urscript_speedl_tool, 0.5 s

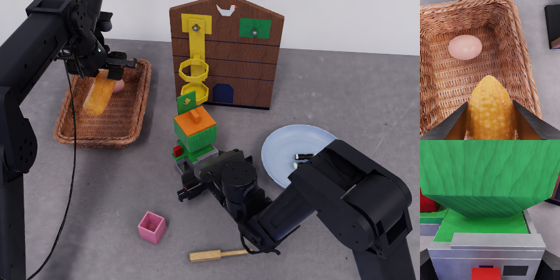R -23 690 526, -50 22 84, 86 0 51, 60. L -226 597 683, 9 90 43, 98 -1 -19, 41. Camera 743, 0 77 64, 100 0 0

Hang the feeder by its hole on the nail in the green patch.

speedl(in_tool([0.116, 0.080, -0.017, -0.38, -0.03, 0.09]), a=5) # right
rq_move(201) # right
speedl(in_tool([0.122, 0.162, -0.152, -0.33, 1.19, 0.18]), a=5) # left
rq_move(255) # left
